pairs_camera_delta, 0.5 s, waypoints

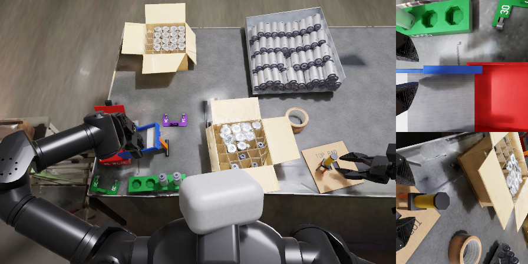R 539 122 1093, -66 -6 75, 51 -76 39, 45. L -222 74 1140, 19 42 89, -6 -90 44, 29. Camera 1153, -1 -46 -89

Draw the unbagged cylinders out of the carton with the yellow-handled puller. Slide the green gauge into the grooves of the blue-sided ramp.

R: position x=+0 y=+1 z=+1 rotation rx=-0.1 ry=-0.1 rz=-0.2 grip=+1 | L: position x=-20 y=-9 z=-29 rotation rx=-0.8 ry=+0.5 rz=-0.3 grip=+23
